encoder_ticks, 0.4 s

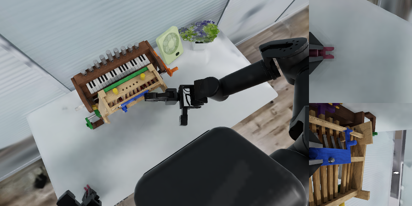R joints -65 -57 121 -106 35 10 -44, 386 -77 166, 50 87 3, -8 2 100, 19. L joints -1 88 -82 -130 82 -24 48, 183 354 20, 49 11 -87, 22 -97 0, 12. Camera 163 28 848, 26 -16 -95, -52 -85 0
1309,1398,3423,838,2446,2160,1545,19,2034,3046,1114,572,2984,1775,2596,12

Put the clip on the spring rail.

1308,1400,3420,841,2443,2161,1544,0,2054,3150,1093,493,2887,1729,2567,0
